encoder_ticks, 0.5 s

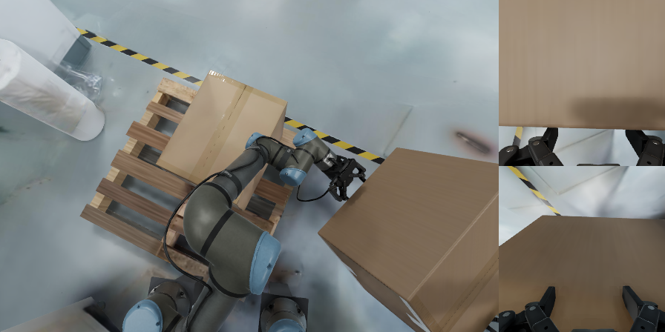R joints -169 -137 -69 -109 140 28, 185 -785 402, 64 59 -48, -72 68 -13, 88. L joints -116 -143 -81 -58 27 107, 463 -437 321, -49 -76 -42, -83 56 -5, 88. Camera 302 -106 1326, 21 8 -97, 12 -99 -6
125,492,1260,808,3640,2369,88,730,418,1130,1387,2353,3261,88

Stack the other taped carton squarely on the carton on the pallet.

140,519,1227,812,3652,2374,88,745,439,1114,1369,2350,3288,88
